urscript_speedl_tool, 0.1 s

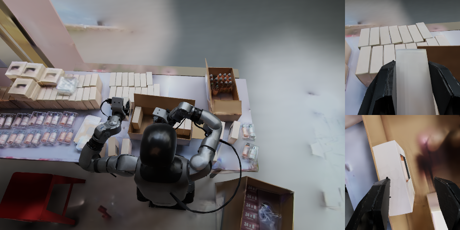R -43 933 420, -47 88 4, 35 15 93, 47. L -226 831 506, 10 34 94, 99 2 -11, 33. Camera 1058, 1 89 46, 100 -1 0

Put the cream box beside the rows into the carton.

speedl(in_tool([-0.116, 0.107, -0.099, -0.53, 0.57, 0.70]), a=5) # right
rq_move(76) # right
speedl(in_tool([0.019, 0.145, 0.010, -0.02, 0.09, 0.00]), a=5) # left
rq_move(255) # left
